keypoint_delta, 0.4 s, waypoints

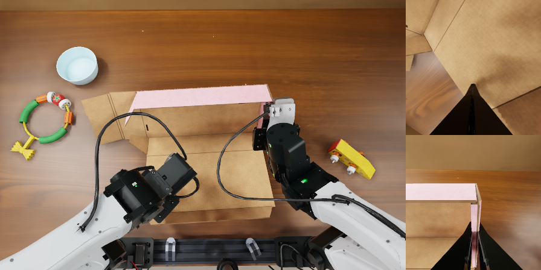R 164 659 262, -5 50 86, 100 0 6, 9. L -111 697 71, -6 99 16, 73 15 -67, 0. Camera 788, 0 95 30, 100 0 0

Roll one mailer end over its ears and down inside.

R502482525525555458507555454 L495481520515500492513503489
